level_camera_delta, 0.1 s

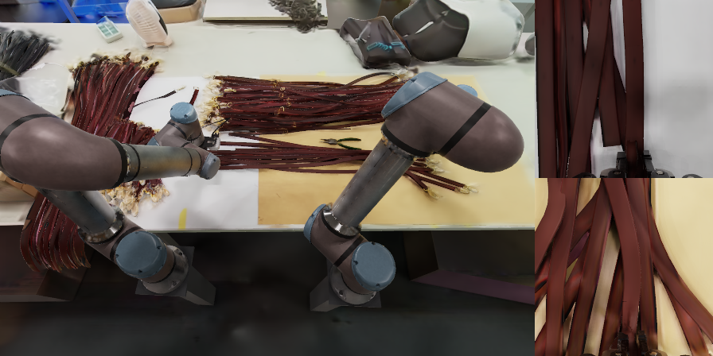R 608 945 655, 0 100 0, 0 0 100, 10. L -258 956 593, 0 100 0, -7 0 -100, 15. Camera 970, 0 87 49, 100 0 0

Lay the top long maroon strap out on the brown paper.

R500477500500500500490 L500478500500500500485
